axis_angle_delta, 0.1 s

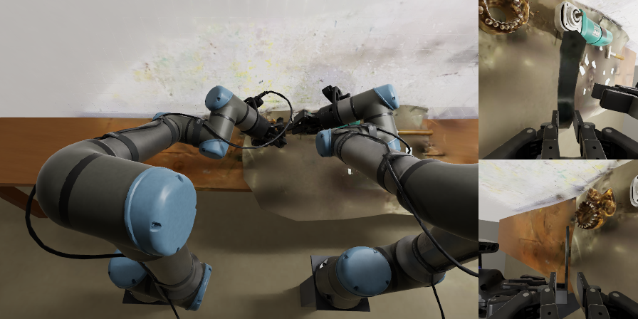R 458 -155 200, 14 75 -65, 9 -66 -74, 30. L 421 -115 171, 8 -67 -74, 9 -74 67, 23. Camera -134 1 953, 52 3 -85, 3 -100 -1

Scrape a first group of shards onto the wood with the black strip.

right position: 0.2 0.7 -0.9; rotation: 0.35 0.89 -0.29 0.1; gripper: 3.0
left rotation: -0.24 0.92 0.32 0.1; gripper: 0.0
